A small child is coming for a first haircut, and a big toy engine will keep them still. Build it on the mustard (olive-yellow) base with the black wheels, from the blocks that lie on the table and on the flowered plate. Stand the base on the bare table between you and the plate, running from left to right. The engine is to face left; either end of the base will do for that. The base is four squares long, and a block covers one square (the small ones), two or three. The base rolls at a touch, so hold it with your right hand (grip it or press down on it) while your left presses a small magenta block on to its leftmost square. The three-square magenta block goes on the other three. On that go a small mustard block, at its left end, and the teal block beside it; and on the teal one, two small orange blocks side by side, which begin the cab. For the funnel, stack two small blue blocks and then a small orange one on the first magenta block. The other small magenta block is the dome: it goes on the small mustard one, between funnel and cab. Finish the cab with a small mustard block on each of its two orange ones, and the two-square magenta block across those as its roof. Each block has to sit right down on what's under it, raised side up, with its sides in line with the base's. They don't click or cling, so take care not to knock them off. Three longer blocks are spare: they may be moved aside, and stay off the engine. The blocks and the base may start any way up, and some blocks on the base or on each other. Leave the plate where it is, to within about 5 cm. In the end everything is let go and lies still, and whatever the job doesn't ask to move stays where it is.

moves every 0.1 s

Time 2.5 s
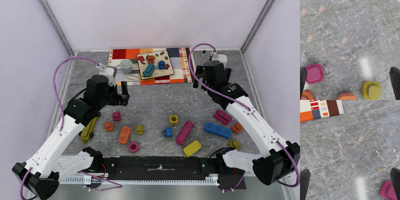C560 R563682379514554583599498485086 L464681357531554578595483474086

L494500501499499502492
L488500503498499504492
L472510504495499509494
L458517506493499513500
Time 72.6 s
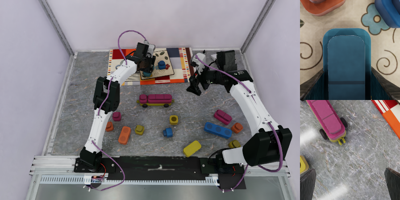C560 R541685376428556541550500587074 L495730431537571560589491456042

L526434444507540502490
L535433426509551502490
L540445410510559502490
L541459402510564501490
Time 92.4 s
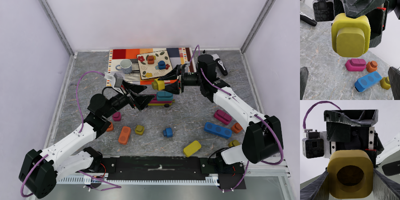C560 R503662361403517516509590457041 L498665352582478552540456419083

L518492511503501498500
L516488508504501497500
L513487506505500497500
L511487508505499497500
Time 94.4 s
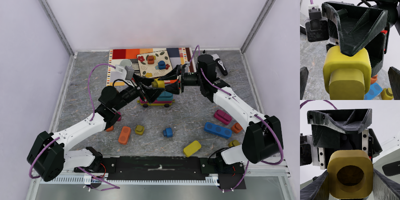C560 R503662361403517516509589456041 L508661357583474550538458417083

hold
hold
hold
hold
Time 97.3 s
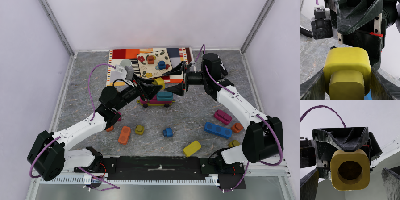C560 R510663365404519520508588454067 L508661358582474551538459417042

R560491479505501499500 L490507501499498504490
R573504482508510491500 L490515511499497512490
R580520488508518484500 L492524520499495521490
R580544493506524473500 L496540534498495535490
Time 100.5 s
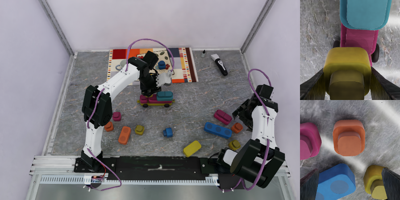C560 R607720339527594523563501423067 L492716380539592505504503400042

L501499498
L502499500
L502499500
L502498501
L502499501
L502499501
L501498501
L501499501
L501498501
L501498501
R501505501500499500490 L503499500501501499490
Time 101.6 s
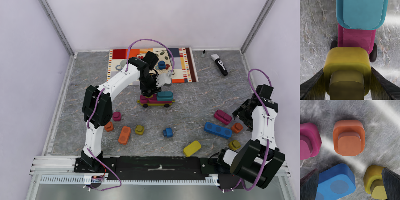C560 R607720339527594523563501423066 L492716379538592504504503400042

R502511502500498500490 L504500499
R503523503500497500492 L507500498501502499490
R504531503499497500500 L508500498
R503532504500497501500 L507500499501502499490
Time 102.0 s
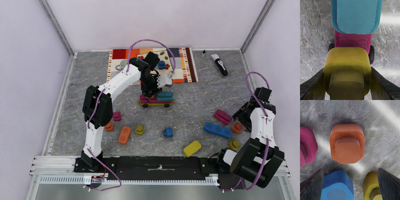C560 R608726338527594522564500423057 L493716378539592503502502400042

R504528507500497501500 L507501499501502500490
R504523508 L506501500
R502519509502498500500 L506501501501502500490
R501518507 L505499501
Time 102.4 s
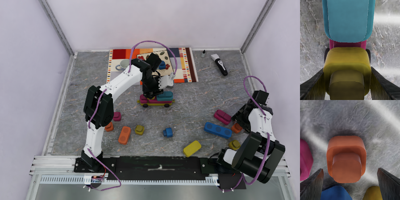C560 R609732339527594522565499424057 L495717377538592502500501400042

R500514505 L504497503
R500513504 L504496503502502499490
R500513504 L505496503
R499514503 L506496502
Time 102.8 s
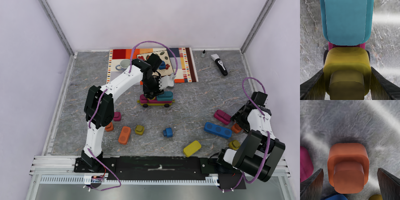C560 R609735340528593524565500424057 L495717377538592501500501400042

R498512502 L505496502
R498511502 L504496503
R498510501 L503496504
R498509501 L502496504
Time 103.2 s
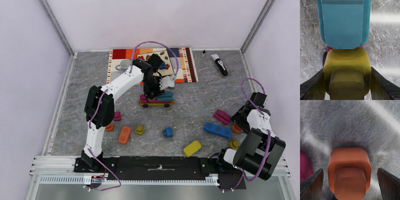C560 R610736340528593524565500424057 L496717377538592501499501400042

R497508500 L502496504
R497506500 L502496504
R497506500499499503500 L501497503
R497506499499499503500 L501499502
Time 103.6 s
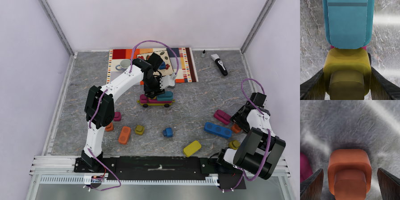C560 R610737341528593524565500424057 L496716377539592502499503400042

R497506499
R497504500
R498501501
hold
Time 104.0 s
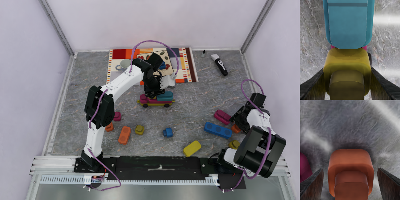C560 R609738340526594523566501425057 L496716378539592502499503400042

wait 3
L500502500
L499504500499500501490
L499506500
L499508500
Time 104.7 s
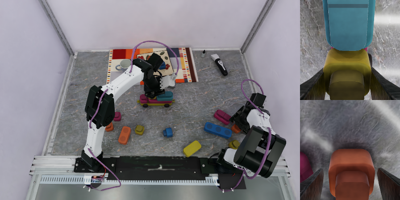C560 R609738340526594524566501425057 L497717378539592502499502400042

L499509500498500501490
L499508500
L499510500498500502490
L499510499
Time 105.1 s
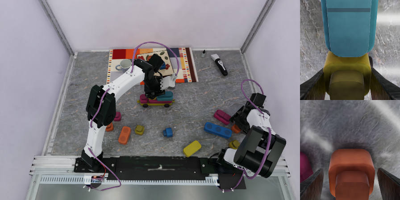C560 R609738340526594524566501425057 L497720378538593501498501400042

L499509499498500502490
L499507499
L499504499
L499502500
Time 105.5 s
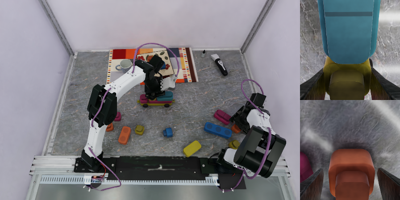C560 R609738340526594524566501425057 L497721378537593499498500400042

hold
hold
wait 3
R501500500500500499466 L499500499499500500535
R501500500500500499466 L499500499499500500535
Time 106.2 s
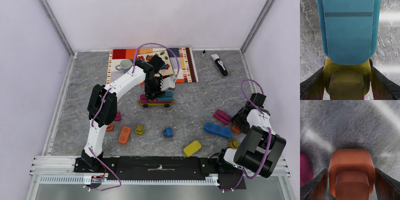C560 R609738340526594524566501425045 L497722378537593499498500400059

R501500500500500499476 L499500499499500500530
R501500500500500500483
R501500500500500500483
R501500500500500500483
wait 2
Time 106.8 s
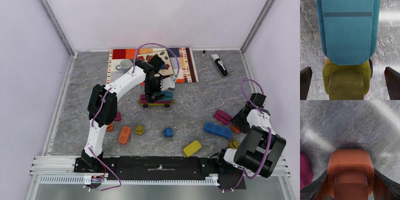C560 R609738340526594524566501425041 L497722378537593499498499400076

hold
L500494500501500499500
L501488500502500498500
R500495501502499499490 L501478501505500497500
R499490501503499498490 L501467501507500495500
